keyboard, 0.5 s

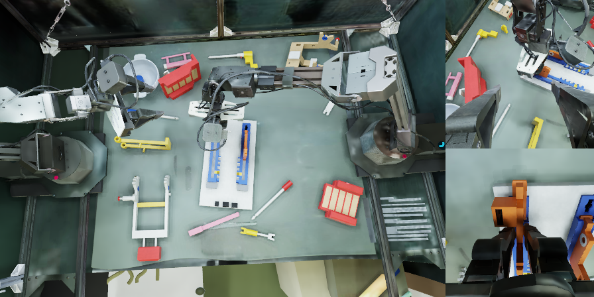R -25 817 279, -4 96 -27, 99 1 -10, 8. L -167 621 282, 76 56 33, 41 -2 -91, 63. Camera 861, -1 97 26, 100 1 0

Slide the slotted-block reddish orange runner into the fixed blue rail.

R> x8
